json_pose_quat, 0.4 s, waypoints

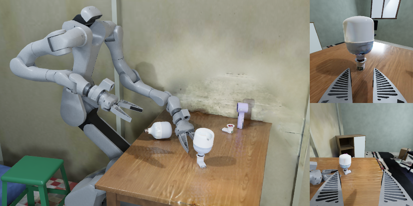R 357 -264 270, 93 -1 -36, -1 -100 1, 119. L 598 -78 47, 57 -72 -40, -78 -62 1, 65. Camera 961 -1668 885, -32 88 -34, 94 34 0
{"right": {"position": [0.357, -0.264, 0.270], "rotation": [0.007, 0.823, 0.002, 0.568], "gripper": 0.119}, "left": {"position": [0.598, -0.078, 0.047], "rotation": [0.241, 0.753, -0.363, 0.492], "gripper": 0.065}}

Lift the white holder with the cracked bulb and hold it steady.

{"left": {"position": [0.630, -0.113, 0.033], "rotation": [0.240, 0.752, -0.363, 0.496], "gripper": 0.066}}
